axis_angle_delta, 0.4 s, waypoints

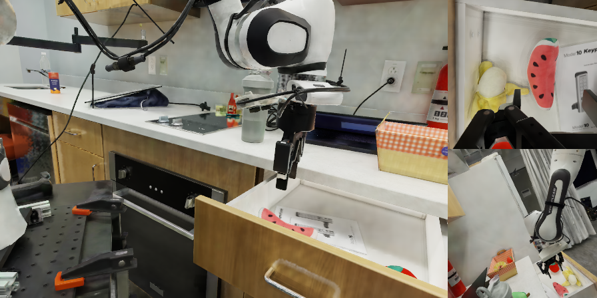R 544 -41 -6, 0 2 -100, 77 64 1, 70. Camera 216 -472 205, 37 89 -27, 93 -37 6

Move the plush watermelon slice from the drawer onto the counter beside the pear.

position: 0.9 -0.7 -12.8; rotation: -0.41 -0.15 0.90 2.3; gripper: 7.0
